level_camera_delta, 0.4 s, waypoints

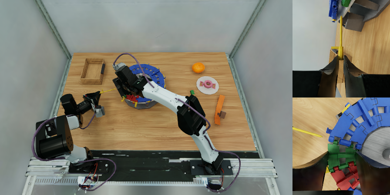R -130 811 532, -41 69 60, 82 0 57, 57. L -280 828 510, 70 20 69, 10 92 -37, 9. Camera 941, -2 86 50, 100 2 0

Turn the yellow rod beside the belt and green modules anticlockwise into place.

R500500500500500500497 L500505497498499500491
